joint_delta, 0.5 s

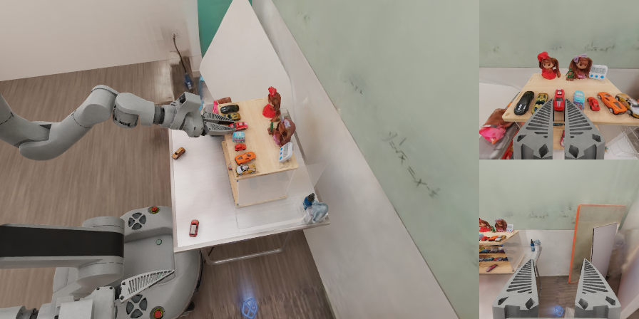R joints -127 4 9 -162 5 -17 5, 338 -274 313, 93 -4 -37, -3 -100 1, 119. L joints 65 4 0 -141 -12 64 12, 570 232 267, 88 3 -48, 4 -100 0, 26. Camera 482 -331 963, 11 52 -85, 98 -21 0

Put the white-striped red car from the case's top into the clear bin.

R500500500500500500500499 L477493497476497545504487
